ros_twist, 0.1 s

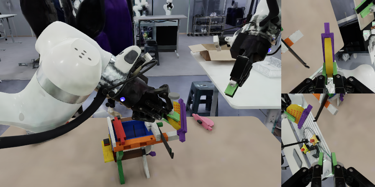R 450 -262 310, -40 49 -78, 66 -43 -61, 20. L 360 -91 279, 11 -77 -63, -29 -63 72, 13. Camera -90 -28 567, 90 3 -44, 3 -100 -2

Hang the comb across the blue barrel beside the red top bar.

right_twist: {linear: {x: -0.001, y: 0.036, z: -0.016}, angular: {x: -0.12, y: 0.62, z: -0.42}}
right_gripper: {position: 0.020}
left_twist: {linear: {x: 0.003, y: 0.009, z: -0.007}, angular: {x: 0.04, y: -0.01, z: 0.04}}
left_gripper: {position: 0.000}
